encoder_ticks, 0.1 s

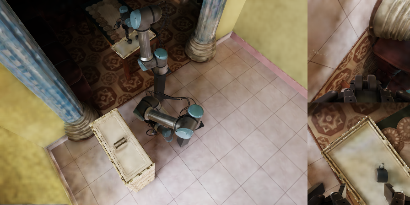R joints 2 -81 121 -130 -90 110, 151 -762 681, 1 0 -100, -30 -95 0, 72. L joints 34 20 113 -287 -102 63, 297 5 324, 33 -84 -43, 64 -14 76, 37. Camera 540 727 2162, -19 -41 -89, -91 42 0
2069,1126,3424,571,1026,3297,72,2435,2271,3337,-1217,890,2761,37

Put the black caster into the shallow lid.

2069,1126,3424,571,1026,3297,72,2434,2263,3343,-1214,887,2770,0
